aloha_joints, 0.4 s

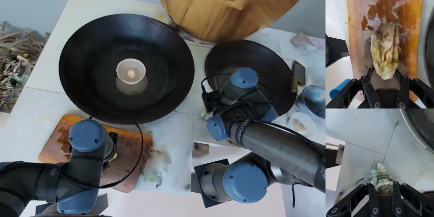R joints -77 -80 -150 -42 89 -76, 300 -376 19, 0 0 -100, 100 -2 0, 44. L joints -105 -68 -151 -52 89 -75, 196 110 44, 0 0 -100, 86 -51 0, 74. Camera 82 15 744, 36 -21 -91, -23 -97 13
[-1.838, -1.190, -2.637, -0.911, 1.552, -1.302, 0.84, -1.338, -1.394, -2.610, -0.732, 1.548, -1.320, 0.50]

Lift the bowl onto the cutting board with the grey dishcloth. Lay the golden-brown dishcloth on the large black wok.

[-1.757, -1.110, -2.584, -1.039, 1.558, -1.191, 1.00, -1.338, -1.332, -2.582, -0.821, 1.548, -1.319, 0.04]
